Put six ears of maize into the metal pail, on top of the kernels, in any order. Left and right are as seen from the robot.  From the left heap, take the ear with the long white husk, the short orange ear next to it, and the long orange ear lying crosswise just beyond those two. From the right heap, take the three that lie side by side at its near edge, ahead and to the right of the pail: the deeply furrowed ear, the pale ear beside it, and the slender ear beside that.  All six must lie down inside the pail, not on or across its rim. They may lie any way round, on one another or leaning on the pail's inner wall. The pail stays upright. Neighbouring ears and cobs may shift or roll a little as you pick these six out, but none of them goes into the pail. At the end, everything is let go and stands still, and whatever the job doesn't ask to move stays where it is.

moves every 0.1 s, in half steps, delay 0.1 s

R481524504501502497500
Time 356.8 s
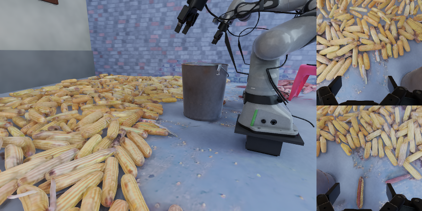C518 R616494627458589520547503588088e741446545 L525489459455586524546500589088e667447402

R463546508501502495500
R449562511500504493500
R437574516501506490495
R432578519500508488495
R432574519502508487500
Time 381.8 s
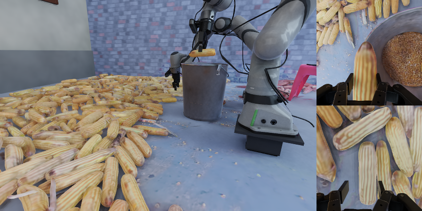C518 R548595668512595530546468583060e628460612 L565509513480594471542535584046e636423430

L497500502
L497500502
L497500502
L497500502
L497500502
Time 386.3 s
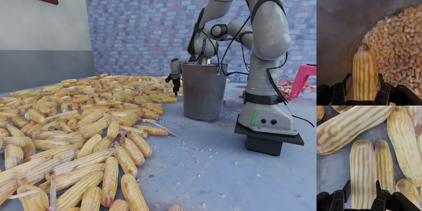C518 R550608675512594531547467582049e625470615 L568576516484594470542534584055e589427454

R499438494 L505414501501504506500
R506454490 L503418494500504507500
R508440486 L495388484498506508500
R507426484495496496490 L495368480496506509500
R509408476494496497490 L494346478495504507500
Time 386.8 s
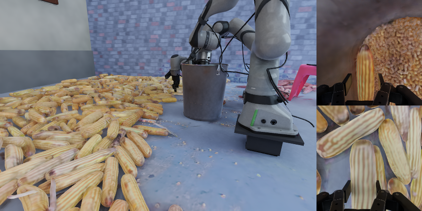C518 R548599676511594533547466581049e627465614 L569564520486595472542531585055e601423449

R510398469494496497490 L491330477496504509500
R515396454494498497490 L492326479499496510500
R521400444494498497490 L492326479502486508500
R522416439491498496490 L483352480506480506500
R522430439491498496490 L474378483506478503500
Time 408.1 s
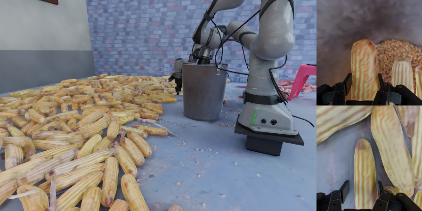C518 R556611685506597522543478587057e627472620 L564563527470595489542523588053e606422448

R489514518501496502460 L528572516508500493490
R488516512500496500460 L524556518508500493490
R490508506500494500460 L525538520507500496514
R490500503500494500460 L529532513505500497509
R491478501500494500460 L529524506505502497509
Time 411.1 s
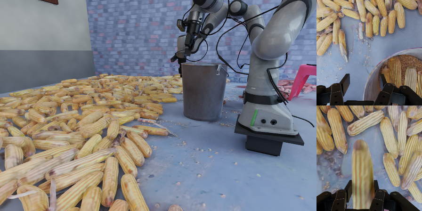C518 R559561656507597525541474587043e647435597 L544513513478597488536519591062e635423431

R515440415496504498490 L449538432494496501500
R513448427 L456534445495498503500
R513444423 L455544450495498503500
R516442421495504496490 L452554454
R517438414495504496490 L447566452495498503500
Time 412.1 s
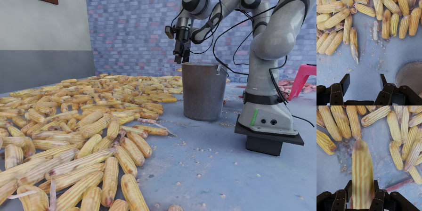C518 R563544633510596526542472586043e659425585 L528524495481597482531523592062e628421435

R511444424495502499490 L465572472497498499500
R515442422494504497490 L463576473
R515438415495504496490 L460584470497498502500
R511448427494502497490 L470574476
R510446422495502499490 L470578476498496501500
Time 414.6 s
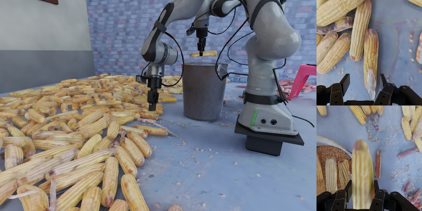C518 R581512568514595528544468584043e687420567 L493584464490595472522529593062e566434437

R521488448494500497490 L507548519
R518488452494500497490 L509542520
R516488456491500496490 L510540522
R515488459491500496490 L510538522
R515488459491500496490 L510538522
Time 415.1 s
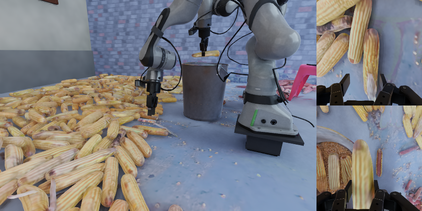C518 R583512563514595528545468584043e689420566 L492589463490595472522530593062e562437437

R515488459492500498490 L510536522505504501500
R513488462494500497490 L511530523505504501500
R510488469494500497490 L514524524
R507488473493500495490 L515520526
R506488475493500495490 L515518526
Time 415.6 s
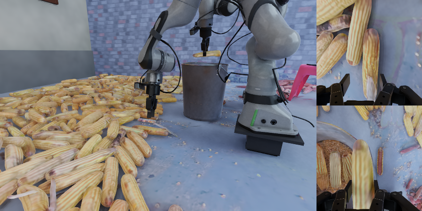C518 R584512561514595528545468584043e690420566 L491592463490596473522529593062e559439438

R506488475491500496490 L517516520
R504488475491500496490 L514512513
R501488478494498497490 L512506505
R500488484 L508500498
R497492490 L504496495
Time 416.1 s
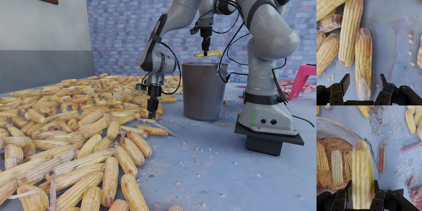C518 R585512559515595526545470584043e690420566 L493594466489596474523528593062e558440439

R497496495 L501494495
L501494497
L501494497
R497502502 L502494499
R497502502 L502494499
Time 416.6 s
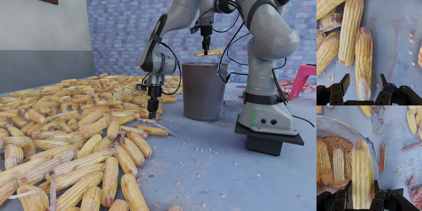C518 R585510558515596525544470585043e690420566 L493595466489596474523528593062e558440439

R497502502 L502494499
R497502502 L502494499
R497502502 L502496499
hold
hold
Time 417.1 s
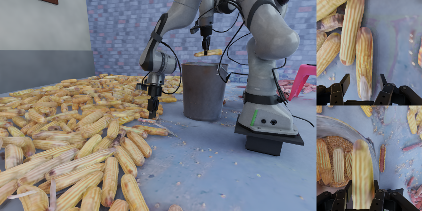C518 R585511558516596525544470585043e689420566 L493594466488596474523528593062e559439439

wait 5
R495524484497500502490 L493522495
R491546464495500503490 L488542491
R486560452491500505490 L483556487
R487584450491502508490 L481566488
R492596454489502509490 L479570491
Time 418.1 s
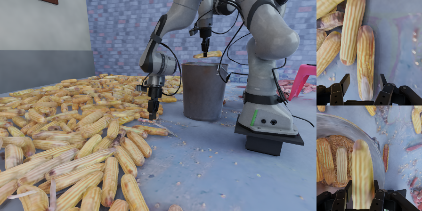C518 R583515555515596523543473586043e687420566 L494596464488596474523528593062e558441439

R497596463489504509490 L476564495
R504598472492506509490 L475556501
R507600480492506509490 L476550502
R509594483493506508490 L476544502
R510598485495506507490 L479540503
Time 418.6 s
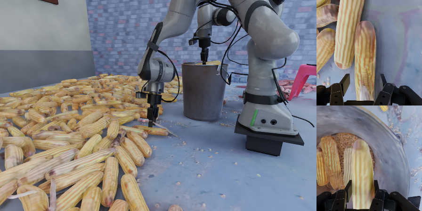C518 R582531550513598516543480588043e682420567 L493604461489596475523527594062e552446439

R511602487499506505490 L480536502
R511596487499506505490 L482532501
R510600489501504506490 L482530501
R508600493503504505490 L482530501
R508594498504502507490 L483528503
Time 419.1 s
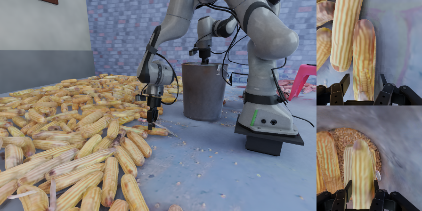C518 R583548548513598513544483588043e675421568 L492608461489596475523527594062e550448439

R505586497504502507490 L482526501
R505578497504502507490 L484524500
R503564498503504505490 L483520498498500504486
R503552498503504505490 L482518497498500504486
R502536499503502505514 L483516498498500501460
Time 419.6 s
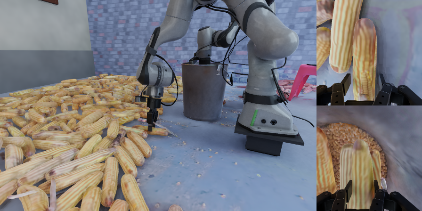C518 R584562548513598513544482588043e666422569 L492609460489596475523527594054e550449440

R503524501504502507509 L484514500498500501460
R503512501504502507509 L488506503498502501460
R503504501504502507500 L491498501498502501460
R503482501504502507500 L493478504498502501460
R501460502504502507500 L494458506498502501460
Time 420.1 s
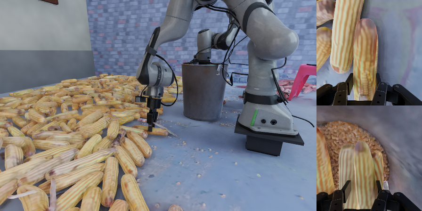C518 R584565548513598513544482588052e664423569 L492609460489596475522527594046e550448439

R501432502503502505500 L495408507
R504408502 L499366505
R507394500 L515334505
R509388499 L530318503496504498490
R512420497 L535364496495504496490
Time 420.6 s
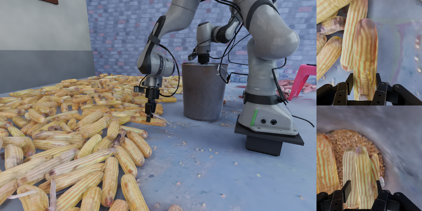C518 R581552549511598514546482587052e671421568 L490594464487596477522526594046e558440438

R514424496 L552374507494506494490
R515424498 L567380519496508493490
R513414499498500501500 L580374539498508492490
R511404503498500504500 L587364551496510493490
R512400516496500505505 L591358553497512495490
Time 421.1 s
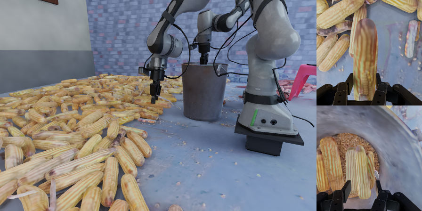C518 R581536549511598514546482587052e680420567 L498571470488597477525525593046e579427438

R517400529494500506505 L594356554497512495490
R520420539493500504509 L585370547497512495490
R522438542495500503505 L577386541497510495490
R523454544495500503500 L569400539499510494490
R521472532 L552428530500508493490
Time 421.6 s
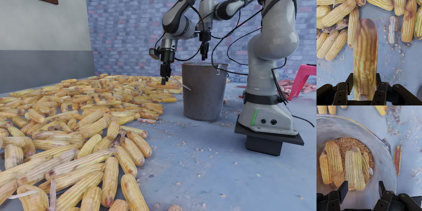C518 R582520554508599512546486588062e691420566 L511549480488597477531526592046e602421439

R522482534497500502508 L550432531500508493490
R525488539497500502508 L553430536502508492490
R528490544495500503506 L557422543502508492490
R528496539 L549428541502508492490
R531500542495500503507 L549422545500508493490
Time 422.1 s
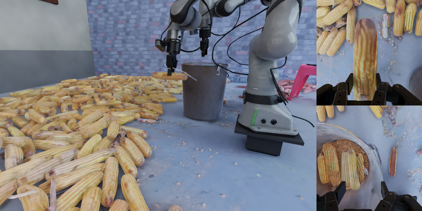C518 R583515562507599510546488588070e695420567 L520538485488597477533525591046e614420437

R534506543495500503507 L553420550502510492490
R534508547495500503505 L557416557502510492490
R532508539 L548426551502510492490
R530510540496500505505 L555428554502508492490
R530512543496500505505 L559432558504508491490
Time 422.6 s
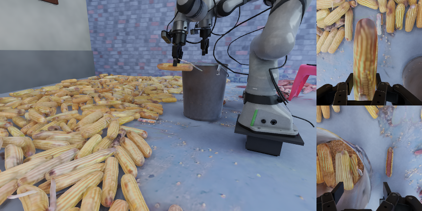C518 R586514570507599508546490588077e699420567 L527526491487597477536526589046e623420435

R531512549496500505506 L568430565503510489490
R527512538497500506500 L555442554504508491490
R528512548495500507500 L559446558504508491490
R531512561495500507500 L565450564504506491490
R533512576494500510500 L574450571503506489490
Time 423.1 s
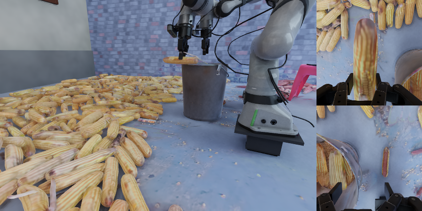C518 R590514578507600506546492588082e703421567 L536518499488597478540525588046e628421433

R533512585494500510506 L580454578501506490490
R534512587494500510506 L585458582502506492490
R535512584496500509500 L585462582502504492490
R533512585499500510500 L587468581504504491490
R533512585501500509500 L587474581503502489490
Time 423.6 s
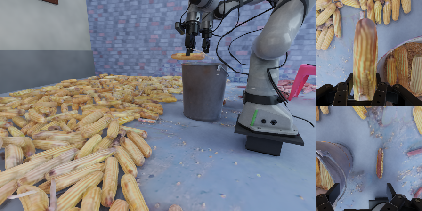C518 R595514594505600500547498588089e707422568 L548513510488597479544524587046e630422433

R532510583501498509500 L582478577503502489490
R525512562502498508500 L565482564501502490490
R522512554504498507500 L558484559500500488490
R517514546505498504500 L552486553500500488490
R518514543505498504500 L549486552502500487490
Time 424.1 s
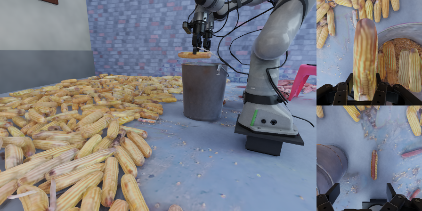C518 R599513607502600498547501588089e709422568 L559512519487597480545524586046e631422434

R516514539505498504500 L547486549502500487490
R514514536505498504500 L542486545500500488490
R511512531506498503500 L539486540500500488490
R509512527506498503500 L537486539500500488490
R508512525506498503500 L536484537500500488490
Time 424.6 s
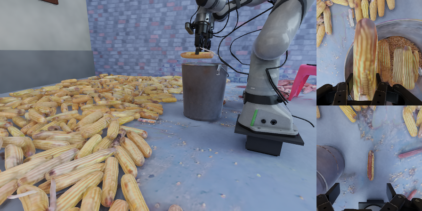C518 R601513612502600497547501588089e709422568 L564512524487597480545524586046e629421435

R508512525505498504500 L535484535501500490490
R508512525505498504500 L535484535501500490490
R506512522505498504500 L532484530501500490490
R505512516506498503500 L527484526500500488490
R503512512506498503500 L523484524500500488490
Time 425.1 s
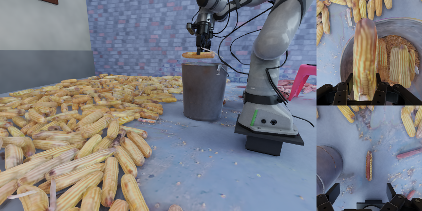C518 R602513615502600497547502588089e709422568 L566512526487597480545524586046e628421435

R501512509506498503500 L522484522500500488490
R501512509506498503500 L519484521501500490490
R501512509506498503500 L521484520501500490490
R503512505 L518486519501500490490
R504510502 L513490514500500493490
